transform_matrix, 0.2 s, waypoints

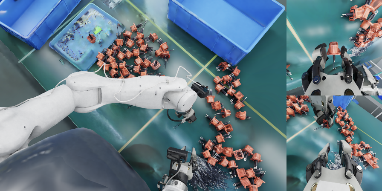R 366 -116 124, 87 31 -38, 45 -83 33, 30. L 472 -25 78, 12 -30 -95, -5 -96 29, 41. Camera 198 -28 1040, 21 21 -96, 70 -71 0
right matrix: 0.214 0.447 0.869 0.366 0.457 -0.832 0.315 -0.116 0.863 0.329 -0.382 0.124; gripper: 0.030
left matrix: 0.992 -0.054 0.117 0.472 -0.017 -0.955 -0.296 -0.025 0.128 0.291 -0.948 0.078; gripper: 0.041

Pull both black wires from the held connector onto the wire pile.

right matrix: 0.212 0.448 0.869 0.366 0.457 -0.831 0.317 -0.100 0.864 0.330 -0.380 0.122
left matrix: 0.985 0.107 0.131 0.469 0.142 -0.945 -0.294 -0.025 0.093 0.308 -0.947 0.081; gripper: 0.000
